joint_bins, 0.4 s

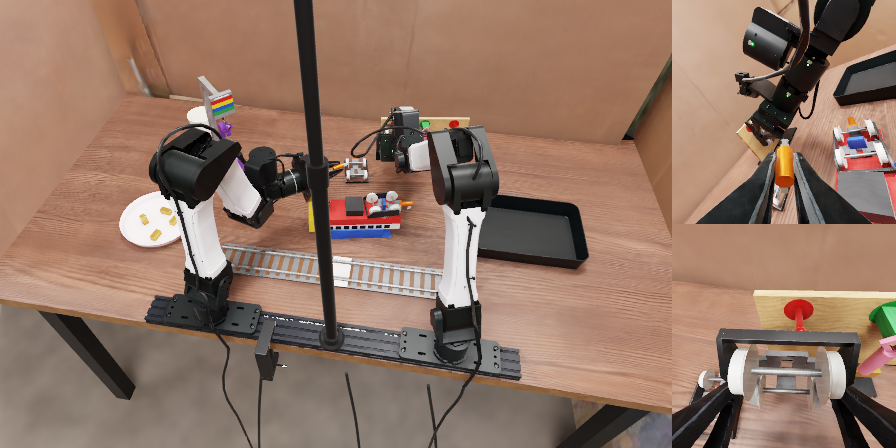R joints 20 113 68 12 5 5, 525 -83 116, 83 20 -52, 22 -98 -2, 64. L joints -18 95 22 71 38 32, 335 41 178, 57 -82 -1, -71 -49 -51, 12. Camera -472 -96 919, 65 11 -75, 17 -99 0

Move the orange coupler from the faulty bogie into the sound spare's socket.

128 129 128 129 128 128 67 128 128 128 128 128 128 0
